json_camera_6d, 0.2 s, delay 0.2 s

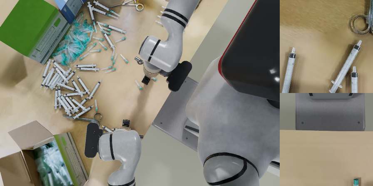R 38 -68 755, -1 8 100, -51 86 -7, 6. L -52 146 735, 0 9 100, 8 -99 9, 12. Camera 754, 1 -9 -100
{"right": {"position": [0.038, -0.068, 0.755], "rotation": [0.860, 0.510, -0.034, -0.511, 0.857, -0.069], "gripper": 0.006}, "left": {"position": [-0.052, 0.146, 0.735], "rotation": [-0.997, -0.083, 0.004, 0.083, -0.992, 0.093], "gripper": 0.012}}

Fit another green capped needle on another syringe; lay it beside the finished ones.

{"right": {"position": [0.035, -0.067, 0.736], "rotation": [0.858, 0.512, -0.041, -0.513, 0.854, -0.082], "gripper": 0.000}, "left": {"position": [-0.050, 0.140, 0.719], "rotation": [-0.996, -0.088, 0.006, 0.088, -0.993, 0.081], "gripper": 0.000}}
